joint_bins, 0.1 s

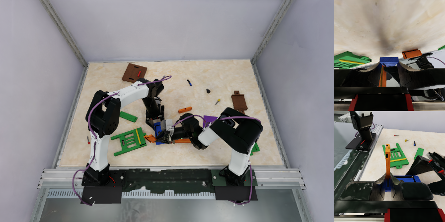R joints 47 106 27 64 -48 -13, 171 54 67, -11 98 -16, 99 11 1, 10. L joints -33 124 92 -67 22 -36, 247 47 51, -32 -25 -91, 12 -97 23, 46. Camera -108 -19 862, 48 3 -88, 0 -100 -3

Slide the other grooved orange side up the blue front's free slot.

129 128 128 128 129 126 0 128 128 128 128 128 128 99
